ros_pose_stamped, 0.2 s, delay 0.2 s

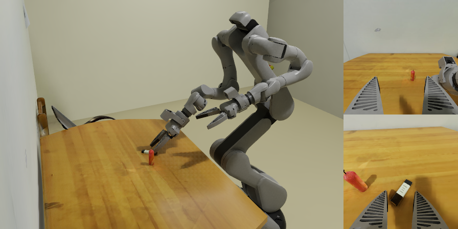R 529 57 34, 69 -9 -72, -13 -99 0, 68. L 342 256 227, 94 -1 -35, -1 -100 2, 119. Camera 1023 1686 839, -32 -88 -34, -94 34 0
right_pose: {position: {x: 0.5289, y: 0.0569, z: 0.0344}, orientation: {x: 0.926, y: -0.059, z: 0.373, w: 0.025}}
right_gripper: {position: 0.0681}
left_pose: {position: {x: 0.3418, y: 0.2559, z: 0.2270}, orientation: {x: 0.821, y: 0.002, z: 0.571, w: 0.009}}
left_gripper: {position: 0.1192}

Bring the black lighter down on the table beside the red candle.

right_pose: {position: {x: 0.5365, y: 0.0577, z: 0.0268}, orientation: {x: 0.926, y: -0.063, z: 0.372, w: 0.027}}
left_gripper: {position: 0.1189}
